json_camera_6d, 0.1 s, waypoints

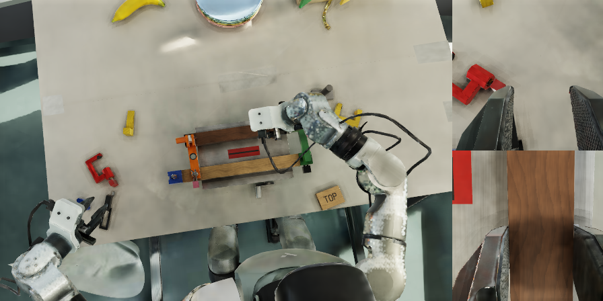R 99 -54 768, -42 20 88, -15 -98 15, 30. L -279 118 665, 32 -53 78, 90 42 -9, 29. Camera 833, 0 -16 -99
{"right": {"position": [0.099, -0.054, 0.768], "rotation": [-0.895, 0.067, -0.442, -0.147, -0.978, 0.148], "gripper": 0.030}, "left": {"position": [-0.279, 0.118, 0.665], "rotation": [0.276, -0.736, -0.617, 0.904, 0.416, -0.092], "gripper": 0.029}}

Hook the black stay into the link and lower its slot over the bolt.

{"right": {"position": [0.098, -0.053, 0.768], "rotation": [-0.895, 0.069, -0.441, -0.149, -0.977, 0.150], "gripper": 0.000}, "left": {"position": [-0.304, 0.133, 0.644], "rotation": [0.210, -0.782, -0.586, 0.955, 0.293, -0.049], "gripper": 0.030}}
